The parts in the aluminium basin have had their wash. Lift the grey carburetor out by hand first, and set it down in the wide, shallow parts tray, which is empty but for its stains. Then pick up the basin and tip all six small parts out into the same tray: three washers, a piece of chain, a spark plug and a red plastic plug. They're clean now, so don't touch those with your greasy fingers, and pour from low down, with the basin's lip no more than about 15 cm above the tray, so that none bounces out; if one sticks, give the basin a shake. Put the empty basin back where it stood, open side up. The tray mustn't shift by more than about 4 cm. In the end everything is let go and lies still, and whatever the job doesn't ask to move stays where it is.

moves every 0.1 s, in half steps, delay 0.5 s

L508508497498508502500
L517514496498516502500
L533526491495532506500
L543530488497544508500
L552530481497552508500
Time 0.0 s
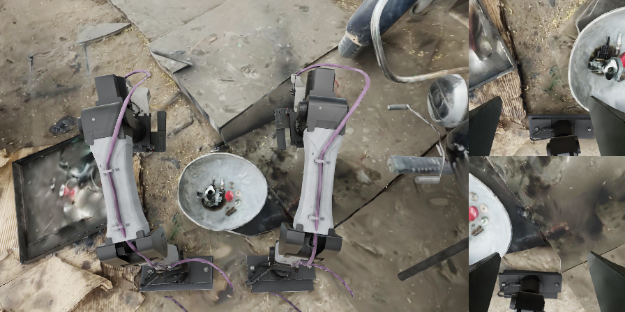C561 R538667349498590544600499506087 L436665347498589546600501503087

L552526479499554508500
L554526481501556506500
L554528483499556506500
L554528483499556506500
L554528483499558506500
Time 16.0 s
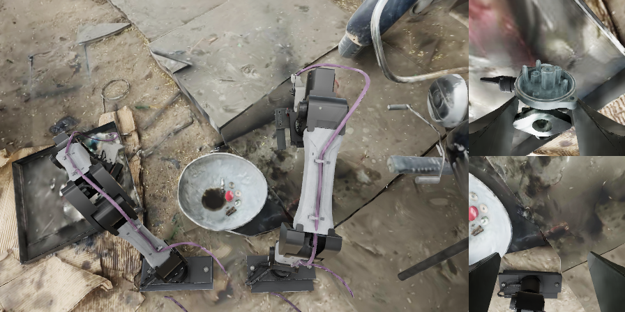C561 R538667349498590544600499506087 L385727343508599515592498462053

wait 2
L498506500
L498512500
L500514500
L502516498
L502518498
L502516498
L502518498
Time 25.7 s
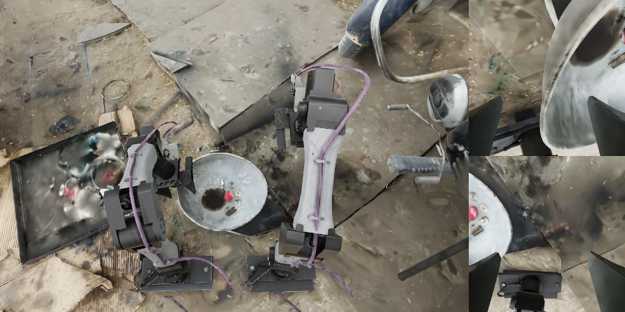C561 R538667349498590544600499506087 L451722336534594502594466505086

L500506500
L500506500
L498504500
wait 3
L500500500500500500460
L498500500500500500460
L498500500500500500460
L498500500500500500460
L498500500500500500461
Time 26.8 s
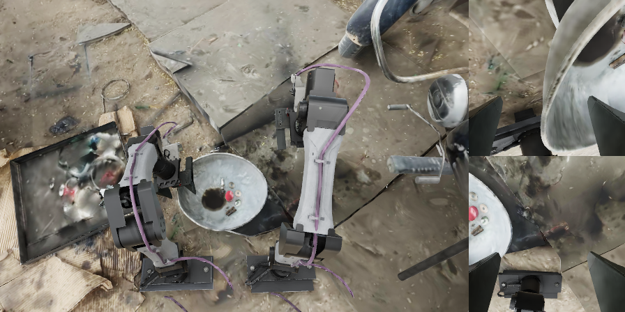C561 R538667349498590544600499506087 L451722336534594501594466505086

L500500500500500500481
hold
hold
hold
L496494500
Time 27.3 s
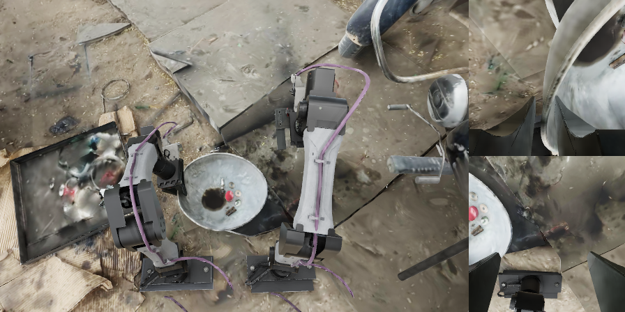C561 R538667349498590544600499506087 L451722336534594500594466505011

L494488499
L490472499502496502498
L484458500504494502498
L470430497506490505498
L462404502514486503498
L467406511522486502498
L474416515526490501498
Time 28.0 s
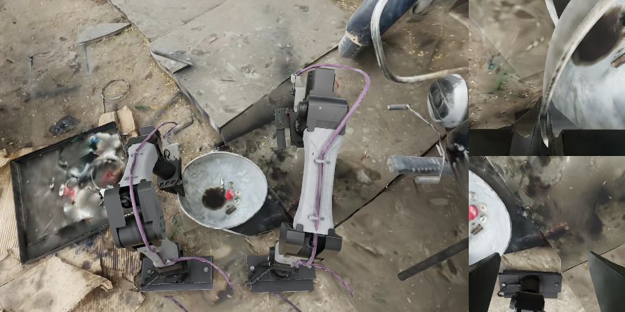C561 R538667349498590544600499506087 L451722336534594500594466505003

L489440513520496500498
L497458510516500498498
L503466510514502497498
L503466510515502495498
L505466511517500496498
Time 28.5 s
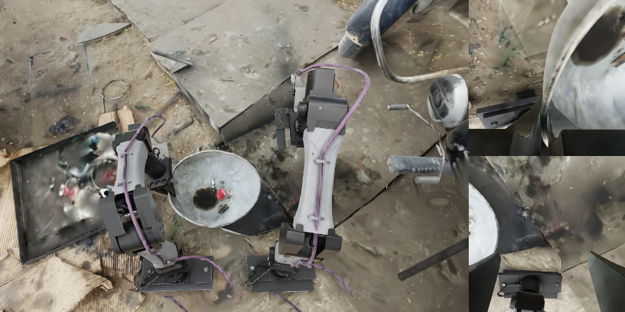C561 R538667349498590544600499506087 L445713333530595499595471514003

L505466513517500496498
L505466513517500496498
L505466513517500496498
L505466513517500496498
L505466513517500496498
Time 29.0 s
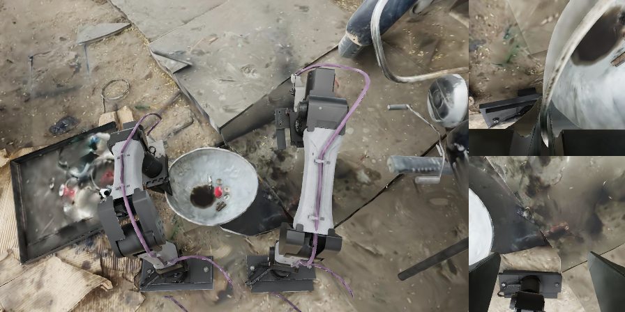C561 R538667349498590544600499506087 L444711333529596500595472515003

L505470511515500495498
L507480509511502495498
L508490505505502494498
L506496503
L504496502
L504496502
L504496502
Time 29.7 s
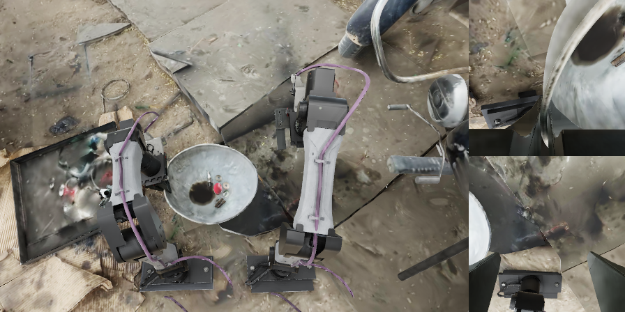C561 R538667349498590544600499506087 L443708334528596506595471513003

L506496503
L506496503
L506496503
L506496503
L506496503
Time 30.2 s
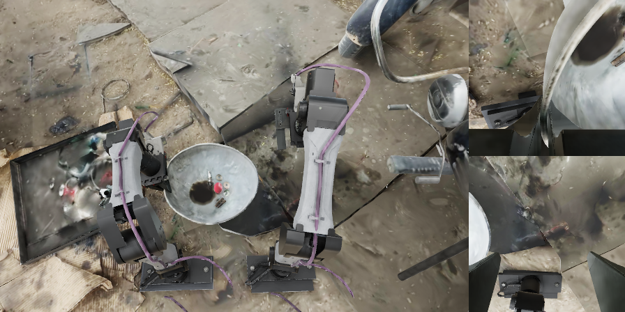C561 R538667349498590544600499506087 L444708334529595506595470512003

L504496504
L502498502
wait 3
L490486495500496502498
L479470492502492502498
L457448486505488507498
L440434482511484511498
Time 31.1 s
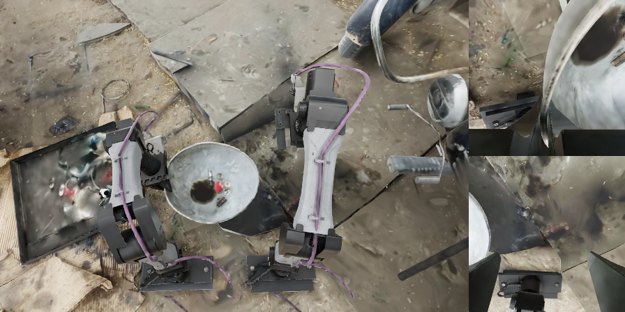C561 R538667349498590544600499506087 L444707334530595507594469512003

L416426475514480518498
L397426469514478524498
L394444471510480525498
L400464472506486525498
L410474473500488522498
L434486477496494516498
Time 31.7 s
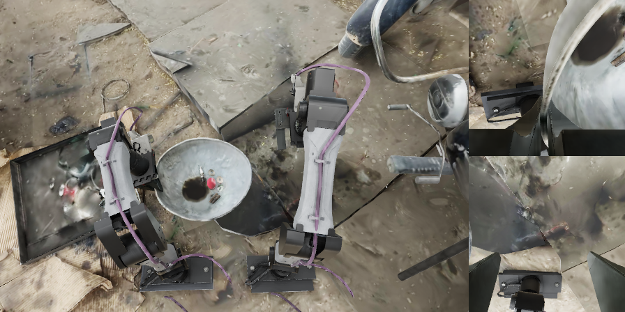C561 R538667349498590544600499506087 L437698331529595511593469520003

L432492481494492516498
L422498480493490513498
L408496477492486515498
L426502480491490513498
L426504480491490513498
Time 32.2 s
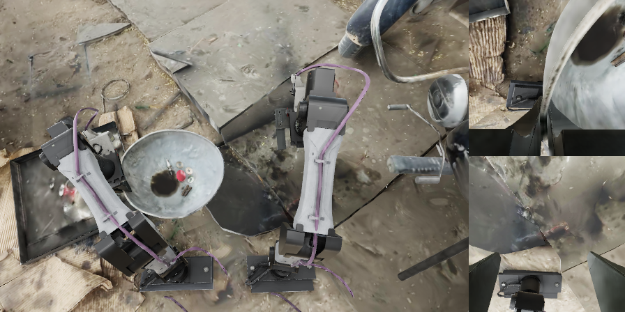C561 R538667349498590544600499506087 L419685326514596524592479533003

L420504480491490513498
L406502474490486515498
L424506478491488511498
L422508478491488513498
L414506479491488513498
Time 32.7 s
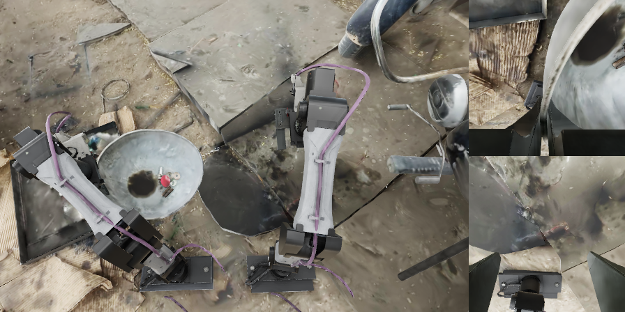C561 R538667349498590544600499506087 L405682323503596527591486540003

L400506476490486515498
L420510478489488513498
L420512478489488513498
L414508477489486513498
L398508474490484515498
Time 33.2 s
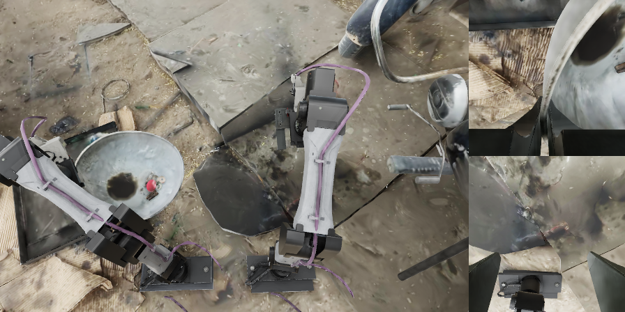C561 R538667349498590544600499506087 L392679319494596527588492547003

L418512476489486513498
L420516476489486513498
L414514475489484513498
L398512474490482517498
L416516475489484513498
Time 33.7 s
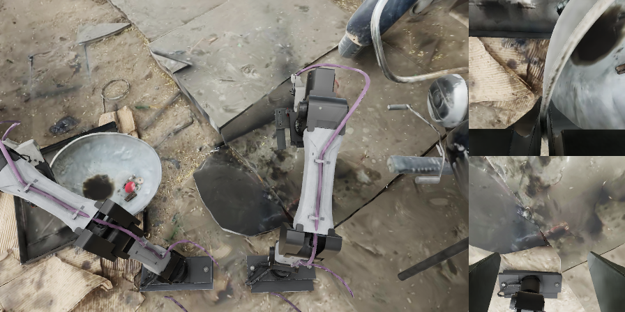C561 R538667349498590544600499506087 L377678316484595527585499553003

L418518476487484513498
L414516477488484515498
L398516476488480519498
L416518473486482515498
L418520476486480517498
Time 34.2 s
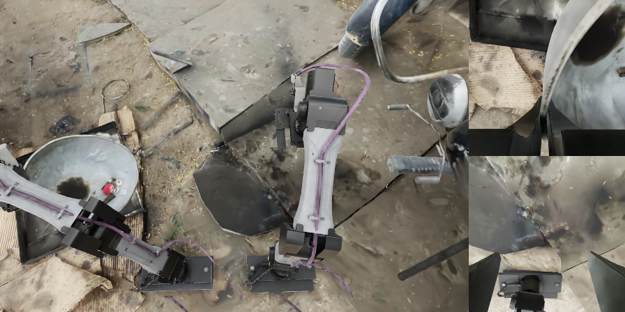C561 R538667349498590544600499506087 L361678313473593525580507560003

L412518479486480521498
L395516481485478527498
L418518478486478519498
L419516482484476522498
L413508489481474530498
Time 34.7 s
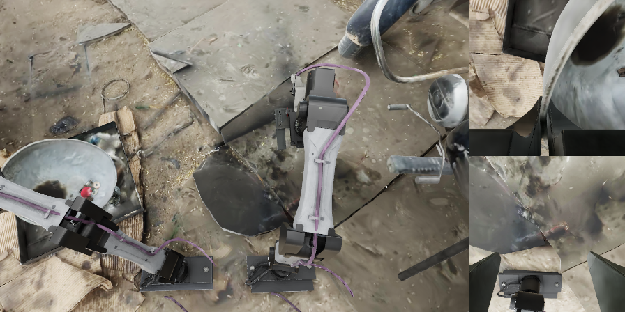C561 R538667349498590544600499506087 L347678311463590522575515564003

L418502494483474530498
L438498500477472532498
L448490515474474536498
L463484526472476541498
L488482521470476539498
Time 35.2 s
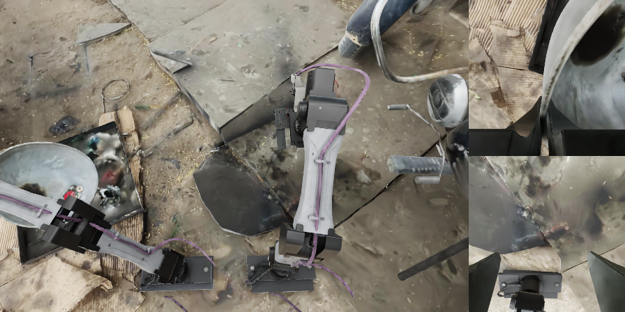C561 R538667349498590544600499506087 L332680311450585517569527567003

L511470511468474539498
L524436502469474545498
L530414497473476551498
L537410496474476554498
L545420493475476552498
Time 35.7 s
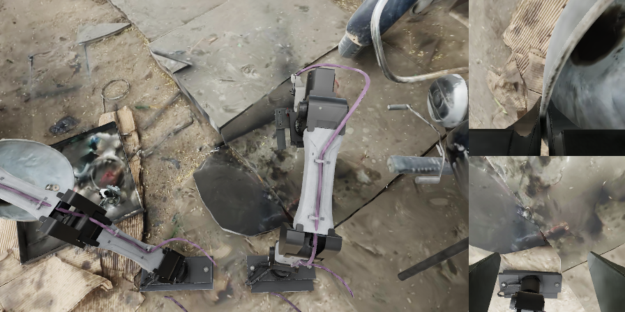C561 R538667349498590544600499506087 L319680318431572508557547568003

L549434493473476548498
L555444492473476546498
L557446490473476546498
L549450477480476534498
L549450473483476530498
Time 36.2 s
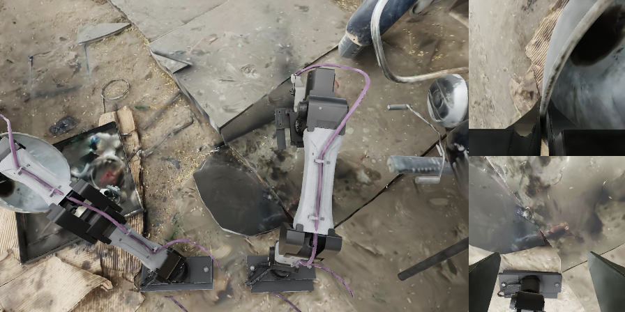C561 R538667349498590544600499506087 L321677327416554500542566562003

L545450470487474533498
L543452470489474531498
L545462474489476525498
L543470474490476521498
L539474474492476519498
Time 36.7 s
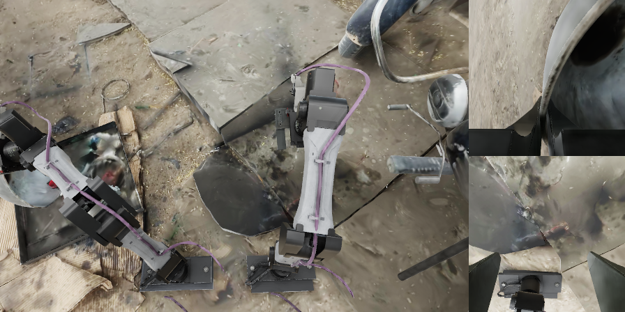C561 R538667349498590544600499506087 L328673334406534497528580553003

L537474472492478517498
L537474472494478518498
L537472472496478518498
L537474472498478516498
L535476471499478514498
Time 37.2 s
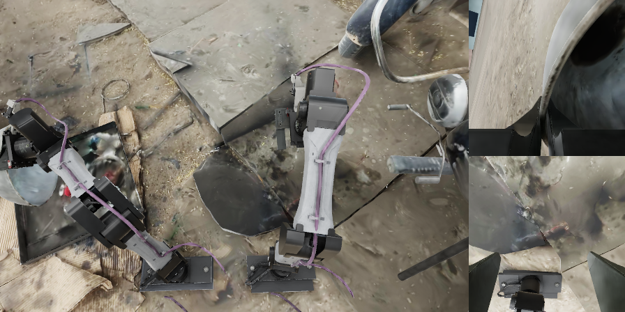C561 R538667349498590544600499506087 L332669336402520496516586549003

L531478469499478512498
L529478469501478510498
L527480469501478508498
L527480469503478508498
L525480468505480509498
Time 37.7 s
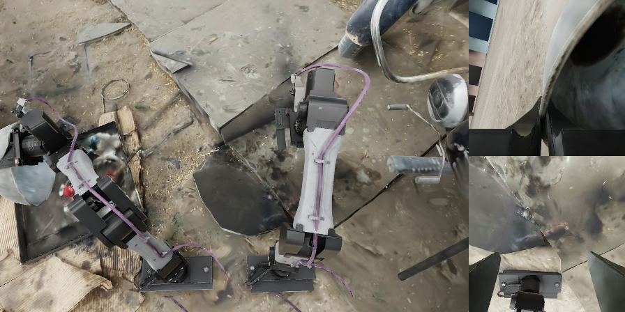C561 R538667349498590544600499506087 L334668338401513496510588546003

L525480468505480509498
L525480468505480509498
L525480470505480509498
L525480468505480509498
L525480470505480509498
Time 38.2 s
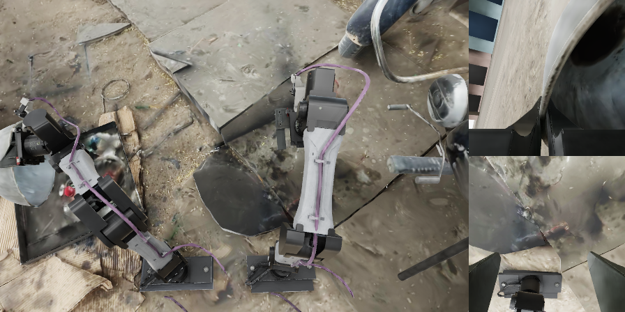C561 R538667349498590544600499506087 L335668338401512495508589544003

L523480468505480509498
L523480470505480509498
L525480470505480509498
L525480470505480509498
L523480470505480509498
L523480470507480509498
L525480470507480509498
L525480470507480509498
L523480470507480509498
L525480470507480509498
L523480470507480509498
L523480470507480509498
L523480470507480509498
L525480470507480509498
L525480470507480509498
L521482470505480509498
L519488472503482506498
L519490474504482504498
L519492474502482504498
L517490474502482504498
L517490474502482504498
L517490474502482504498
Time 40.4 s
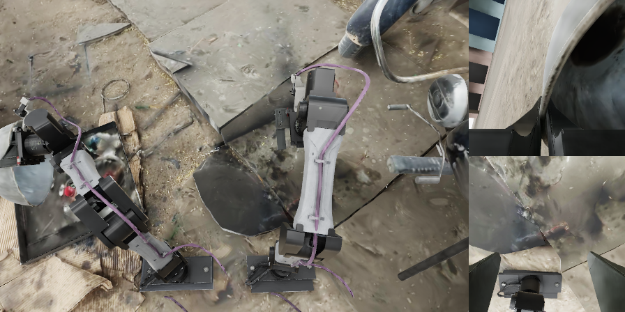C561 R538667349498590544600499506087 L336667337401510494506589545003

L517490474502482504498
L505494466504482496498
L494496459507482489498
L473492449516482480498
L448474440530478479498
L434478439539478476498
L429500449537478474498
L432530459535484467498
L435544463532486465498
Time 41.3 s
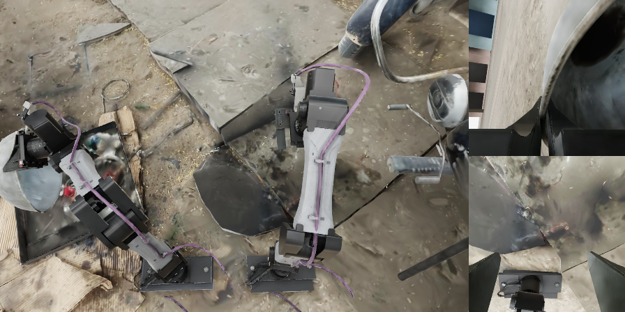C561 R538667349498590544600499506087 L337671335402521492516591539003

L444544462532488465498
L450540461531490467498
L464538462531492469498
L476542463530496467498
L497544470526500464498
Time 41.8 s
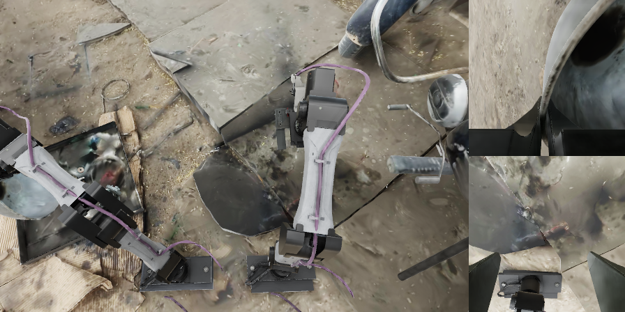C561 R538667349498590544600499506087 L327669323413548490536576553003

L513544473524502462498
L538534484520506464498
L553526491517508468498
L549520497513506475498
L558508500508508479498
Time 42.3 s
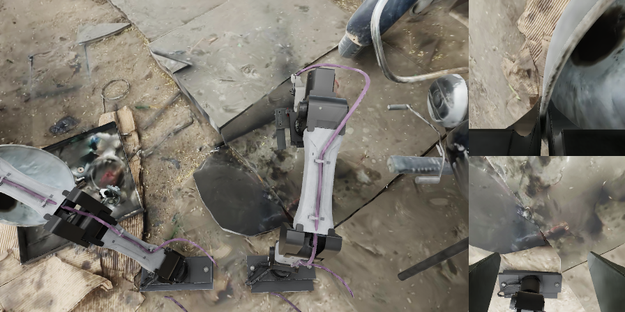C561 R538667349498590544600499506087 L323676313431572499555552565003

L575496498504508480498
L587488495504510480498
L563486494501508488498
L564492502501508488498
L572504507497510486498
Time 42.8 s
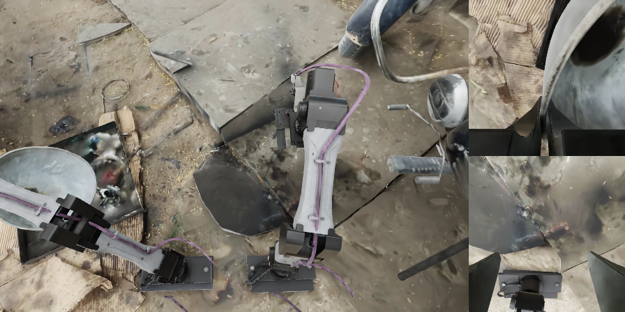C561 R538667349498590544600499506087 L333682310452587513569528566003

L588510509496512479498
L567506511497510486498
L567504515497512488498
L575508514497512488498
L589512515496514483498
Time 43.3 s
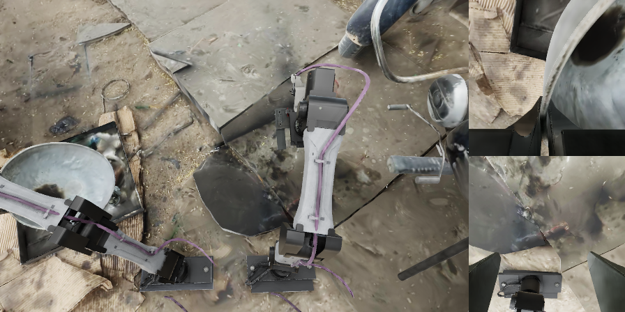C561 R538667349498590544600499506087 L348679310463591519576517563003

L569510511495510485498
L567510513495510485498
L573518513495512485498
L589522515494514481498
L571516511495510485498
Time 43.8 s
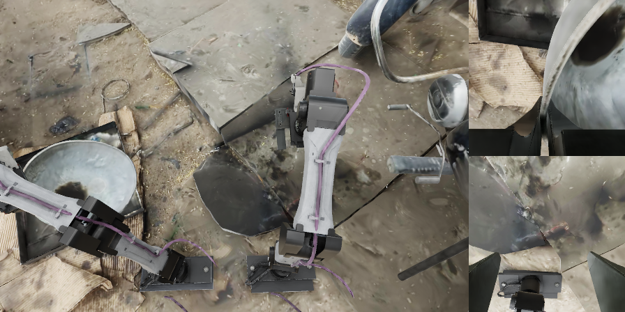C561 R538667349498590544600499506087 L363679312474594522582509557003

L569516513495510485498
L573522513493510485498
L589526517494512481498
L569522511494506483498
L569522511494506483498
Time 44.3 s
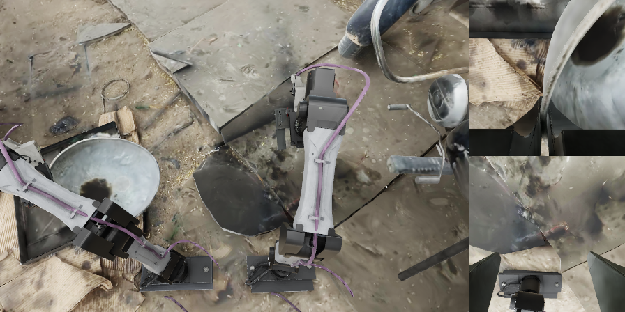C561 R538667349498590544600499506087 L378679316484596525588502548003

L575526514492506481498
L591530517492510479498
L569524511494506483498
L569526509492506483498
L575530512490506481498
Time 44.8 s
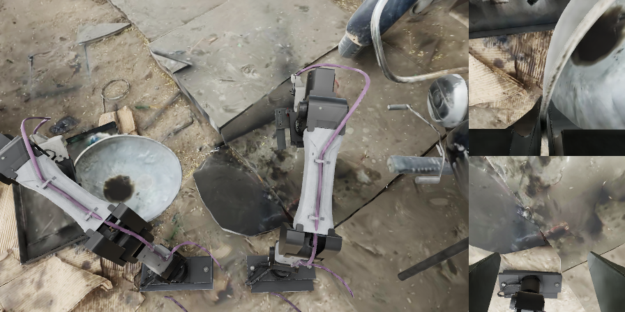C561 R538667349498590544600499506087 L391680319493596526592497539003

L589536515488510479498
L569530509490506481498
L567530509490506483498
L573534511488508481498
L587540515488512479498
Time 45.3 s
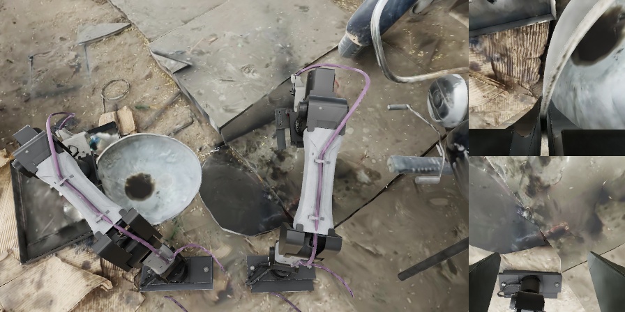C561 R538667349498590544600499506087 L405682323502597525595490530003

L567534511490506483498
L563538512487506485498
L567546515487508485498
L579556518484512482498
L561544508484506484498
